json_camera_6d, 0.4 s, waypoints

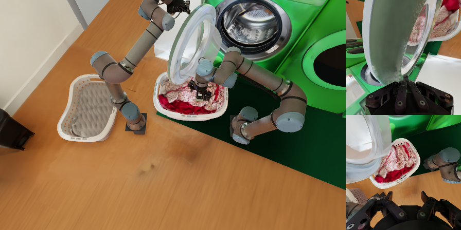R 155 -119 1234, 1 35 94, 79 57 -22, 88. L 96 -635 1235, 66 6 75, -75 -7 66, 0. Camera 1699, -3 -41 -91
{"right": {"position": [0.155, -0.119, 1.234], "rotation": [0.611, -0.742, 0.277, 0.792, 0.570, -0.220], "gripper": 0.088}, "left": {"position": [0.096, -0.635, 1.235], "rotation": [-0.088, 0.996, 0.002, -0.747, -0.067, 0.662], "gripper": 0.000}}

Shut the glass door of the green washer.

{"right": {"position": [0.154, -0.119, 1.233], "rotation": [0.611, -0.741, 0.277, 0.791, 0.570, -0.220], "gripper": 0.088}, "left": {"position": [0.112, -0.623, 1.227], "rotation": [-0.075, 0.994, -0.084, -0.760, -0.003, 0.650], "gripper": 0.000}}
